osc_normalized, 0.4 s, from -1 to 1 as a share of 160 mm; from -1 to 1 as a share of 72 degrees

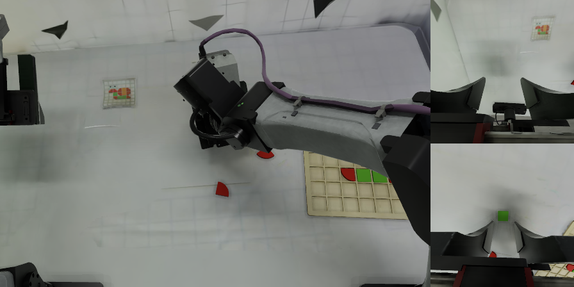R 313 13 18, 53 15 -84, 25 -97 -1, 49. L 280 354 142, 43 4 -90, 3 -100 -3, 87. Camera 6 11 682, 39 2 -92, 1 -100 -2

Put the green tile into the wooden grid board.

[-0.010, -0.015, -0.062, -0.005, 0.006, -0.003, -0.10, -0.003, 0.000, 0.004, 0.000, 0.004, -0.002, -1.00]
